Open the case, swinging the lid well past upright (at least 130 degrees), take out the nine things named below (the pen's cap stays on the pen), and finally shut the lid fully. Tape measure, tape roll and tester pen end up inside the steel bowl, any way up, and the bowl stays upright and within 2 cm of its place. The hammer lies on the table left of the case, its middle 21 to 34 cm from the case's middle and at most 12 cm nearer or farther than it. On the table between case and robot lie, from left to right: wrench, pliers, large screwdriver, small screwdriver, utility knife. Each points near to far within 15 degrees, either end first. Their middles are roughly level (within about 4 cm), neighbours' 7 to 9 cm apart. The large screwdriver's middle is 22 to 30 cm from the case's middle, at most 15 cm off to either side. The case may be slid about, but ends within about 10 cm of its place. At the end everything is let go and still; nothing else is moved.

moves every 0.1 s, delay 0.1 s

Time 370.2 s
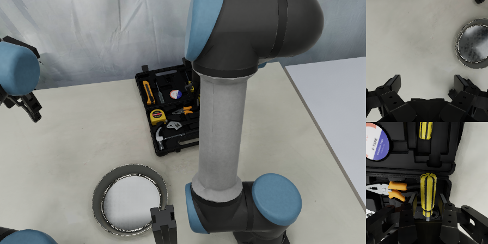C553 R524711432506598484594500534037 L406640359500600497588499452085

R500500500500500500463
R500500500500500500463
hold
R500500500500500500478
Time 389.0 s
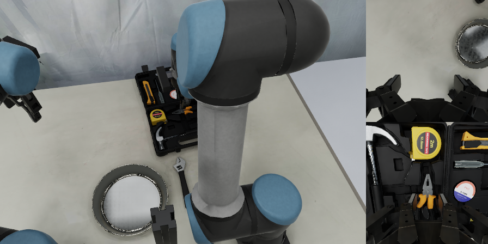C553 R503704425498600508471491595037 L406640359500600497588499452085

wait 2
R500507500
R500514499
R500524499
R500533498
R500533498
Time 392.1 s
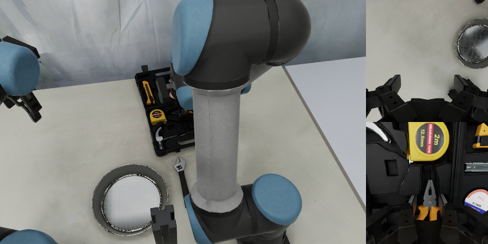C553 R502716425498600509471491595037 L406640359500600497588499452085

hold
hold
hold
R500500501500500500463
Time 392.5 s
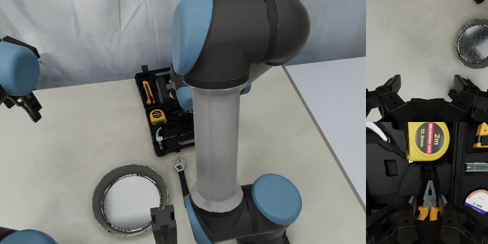C553 R502717425498600509471491595037 L406640359500600497588499452085

R499501503500500500463
R499501503500500500463
R499500503
R499500502500500500476
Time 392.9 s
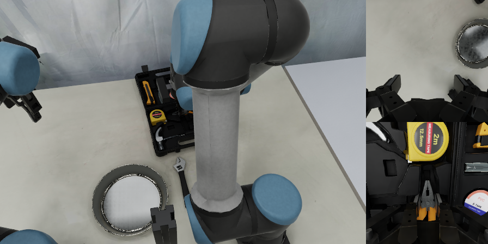C553 R502717425498600509471491595024 L406640359500600497588499452085

R500500501500500500476
R500500501499500500476
hold
R500493501
R500486501
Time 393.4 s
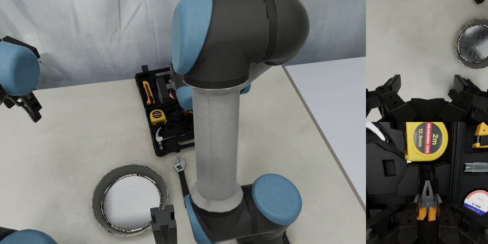C553 R502717425498600508471491595024 L406640359500600497588499452085

R500477501
R500469501
R500473502
R500479502
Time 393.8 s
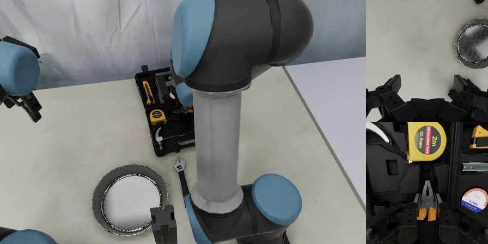C553 R502713425498600507471493595024 L406640359500600497588499452085

R500486502
R500491502
R500494502
R500495502
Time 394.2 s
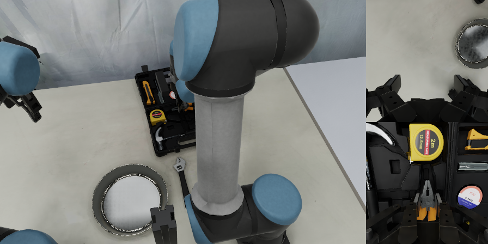C553 R502710425498600507471493595024 L406640359500600497588499452085

R500497502
hold
hold
hold
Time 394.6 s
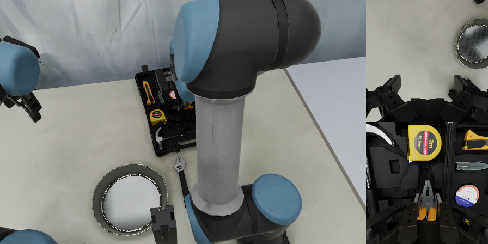C553 R502709425497600508471492595024 L406640359500600497588499452085

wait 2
R501494497500502500490
R502488495500504500490
R508482477499518500490
R514478460498532500490
R523483435498553500490
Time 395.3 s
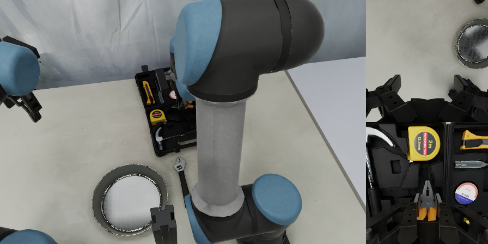C553 R502706424498600508476492597024 L406640359500600497588499452085

R530489415497569500490
R536496400498581500490
R539501391498588500490
R540506388499591499490
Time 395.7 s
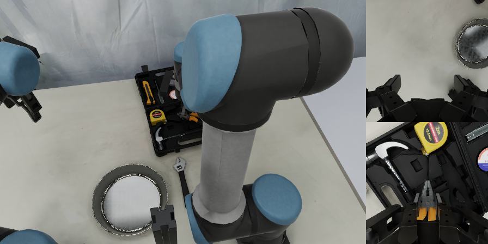C553 R508702406501600507527493596024 L406640359500600497588499452085

R540510387500592498490
R535521399501581498490
R531532412501571498490
R522540436501550498490
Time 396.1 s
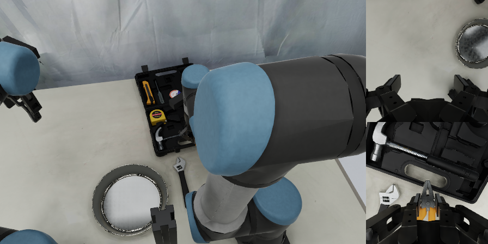C553 R518704382506600504583493555024 L406640359500600497588499452085

R514544458500533498490
R508539476500518499490
R504533486500509499490
R503523492500504500490
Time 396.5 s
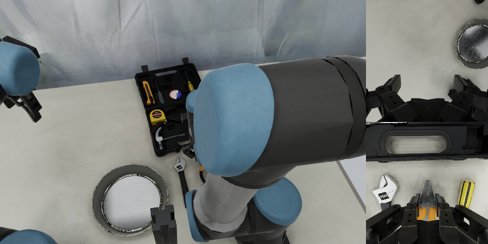C553 R522713370508600502597491524024 L406640359500600497588499452085

R502515495
R501509496
R501505496
R500503497
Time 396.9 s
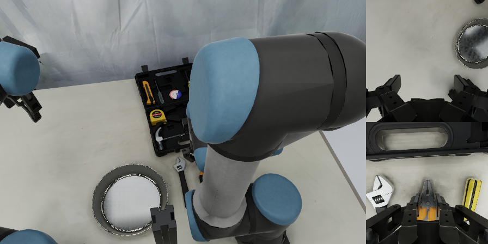C553 R522717369508600503597491522024 L406640359500600497588499452085

R500502497
R500502497
R500501498
hold
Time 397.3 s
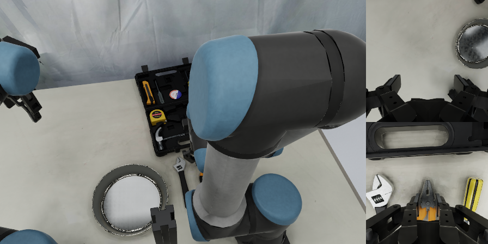C553 R522718369508600502597491522024 L406640359500600497588499452085

hold
hold
hold
R500500500500500500514
R500500500500500500511
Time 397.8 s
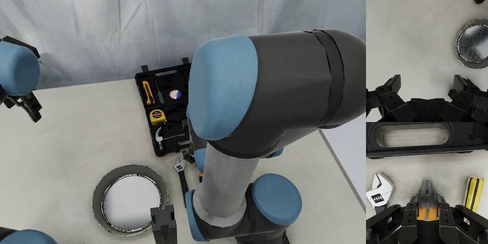C553 R522718368508600502597491522024 L406640359500600497588499452085

R500500500500500500511
R500500500500500500511
R500500500500500500505
hold
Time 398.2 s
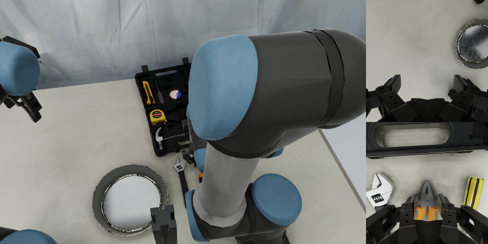C553 R522718368508600502597491522035 L406640359500600497588499452085

hold
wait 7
R500492500
R500485500
R500472507
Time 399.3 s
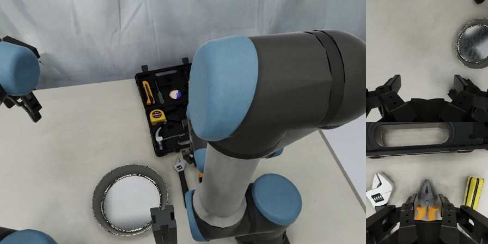C553 R522718368508600502597491522035 L406640359500600497588499452085

R499461515
R497461540502500501493
R494463563503499502493
R492473586504499503493
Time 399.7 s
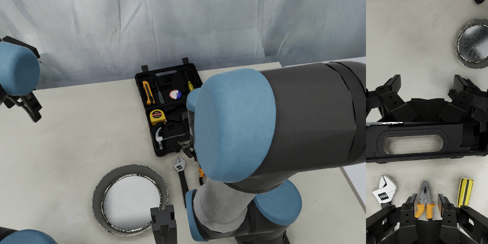C553 R522711372508600502597492521034 L406640359500600497588499452085

R491481602505498504490
R490489611506498505500
R490494617506498505500
R490496619506498505500
